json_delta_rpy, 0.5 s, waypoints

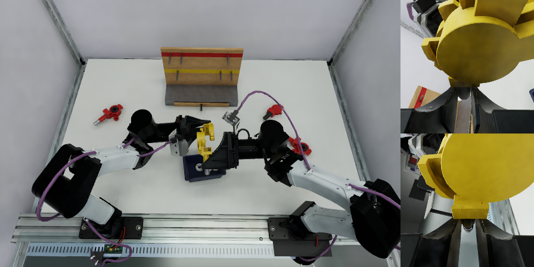R 136 2 227, -3 100 -5, 52 -3 -85, 17. L 264 -2 222, 4 -100 7, -62 -8 -78, 17. Camera -174 16 938, 50 0 -87, 1 -100 0

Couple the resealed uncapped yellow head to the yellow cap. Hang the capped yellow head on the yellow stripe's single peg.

{"right": {"position": {"x": 5.5, "y": -5.1, "z": 0.3}, "rotation": {"roll": 0.1, "pitch": 0.8, "yaw": 1.1}, "grip": 0.00}, "left": {"position": {"x": -4.7, "y": 2.8, "z": 0.0}, "grip": 0.00}}
